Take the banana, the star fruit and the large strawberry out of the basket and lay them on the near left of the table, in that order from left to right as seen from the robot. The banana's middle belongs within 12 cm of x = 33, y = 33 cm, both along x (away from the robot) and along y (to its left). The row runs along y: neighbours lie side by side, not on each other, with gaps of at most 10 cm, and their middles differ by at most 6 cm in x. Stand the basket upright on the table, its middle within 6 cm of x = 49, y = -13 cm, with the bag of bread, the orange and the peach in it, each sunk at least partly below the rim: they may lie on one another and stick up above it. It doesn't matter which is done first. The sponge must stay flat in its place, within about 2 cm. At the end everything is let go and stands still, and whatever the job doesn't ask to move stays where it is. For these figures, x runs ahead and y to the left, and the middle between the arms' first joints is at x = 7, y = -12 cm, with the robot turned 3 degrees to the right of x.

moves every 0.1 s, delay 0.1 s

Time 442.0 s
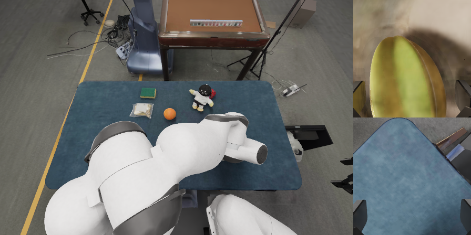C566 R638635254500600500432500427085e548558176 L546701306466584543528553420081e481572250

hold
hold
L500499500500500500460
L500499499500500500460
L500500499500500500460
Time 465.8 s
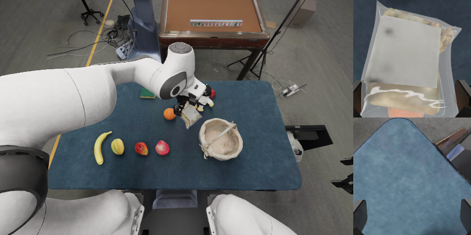C566 R638635254500600500432500427085e548558176 L512660329504599491445494417079e431557253

L573485497496515508490e521546567
L565498499493511505490
L549514504491506501490
L536523507491502499490e499567573
L525521508491498496490
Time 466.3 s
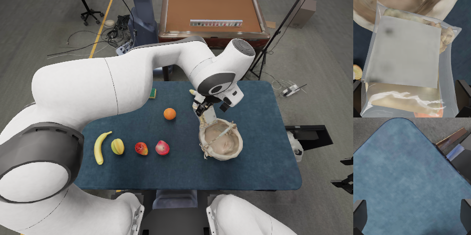C566 R638635254500600500432500427085e548558176 L534654324485599495428486432079e440567267

L518514507492496495490
L514507506494495496490
L510500506497495497490
L508497504498496498490
L508496503499496499490
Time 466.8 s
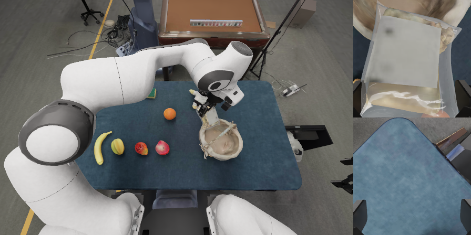C566 R638635254500600500432500427085e548558176 L536657325488599490429484432079e439577277

L507499503498497499490
L506503502498498499490
L505505501
L504505500
L502503499
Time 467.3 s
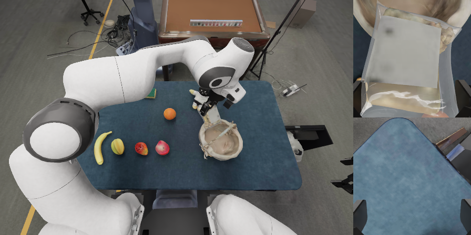C566 R638635254500600500432500427085e548558176 L538657326489599488430484430079e439578278

hold
L500498500
L499496500
L499497500
L499497499
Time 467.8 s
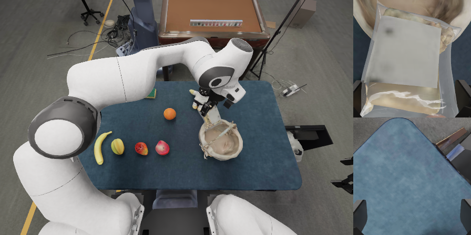C566 R638635254500600500432500427085e548558176 L538658326490599487430483430079e439580280

L498498500
L498498500
L497499500
L497499501
L497499501
L497499501
L497499501
L497500501
L497501500
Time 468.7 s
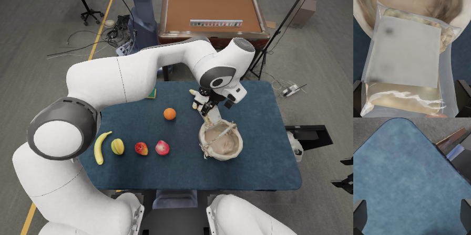C566 R638635254500600500432500427085e548558176 L539657326489599488430484430079e440579279

L498502500
L498503500
L499503499
hold
hold
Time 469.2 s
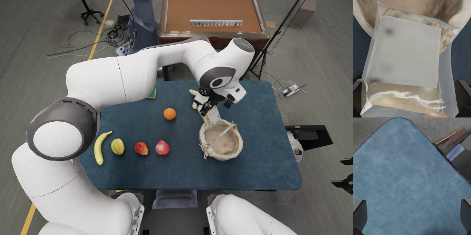C566 R638635254500600500432500427085e548558176 L538657326488599488430483430079e440579279

hold
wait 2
L505504496499499498490
L508509492498499497490
L516519483497498495490
L521528475495498494490e493522517
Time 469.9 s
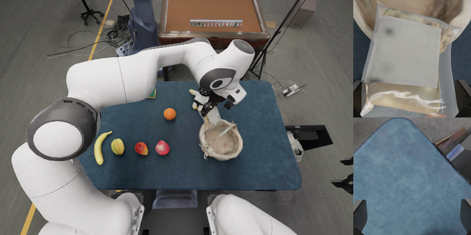C566 R638635254500600500432500427085e548558176 L539659325489599489430484431079e440579279

L526533470493498493490e493530522
L530535469492499491490
L534534472491501488490
L535532474491502487490
L530530477493503485490
